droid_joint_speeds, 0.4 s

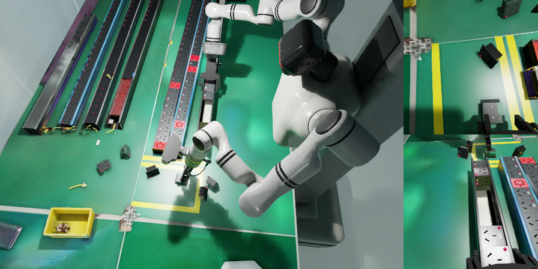R joints 28 90 -86 -43 -101 -90 71, 322 -262 70, 1 57 -82, 100 -1 0, 61. L joints -35 -109 110 88 151 88 146, 375 160 57, 26 -5 -96, -13 -99 1, 47. Camera 262 546 1014, 6 -51 -86, -99 -11 0

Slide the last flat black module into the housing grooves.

[0.00, 0.00, 0.00, 0.00, 0.00, 0.00, 0.00, 0.67, -0.04, 0.05, 0.10, -0.05, 0.01, -0.05, -0.14, 0.23]
